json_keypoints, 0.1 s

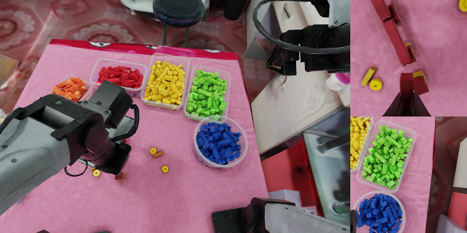R 280 -277 313, 48 -1 -88, -1 -100 0, 98. L 189 110 88, 3 -3 -100, -47 -88 1, 9. Camera 66 12 560, 43 -15 -89, -14 -99 9
{"right": {"points": [222.0, -276.0, 418.1, 280.7, -217.8, 312.9, 279.0, -336.0, 313.0]}, "left": {"points": [185.8, 113.0, 207.7, 182.5, 97.2, 87.9, 196.0, 122.8, 87.6]}}

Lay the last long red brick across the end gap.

{"right": {"points": [221.9, -276.0, 418.0, 280.7, -217.9, 312.9, 279.0, -336.1, 313.0]}, "left": {"points": [166.3, 101.2, 211.3, 170.4, 87.8, 91.6, 172.7, 110.7, 91.3]}}
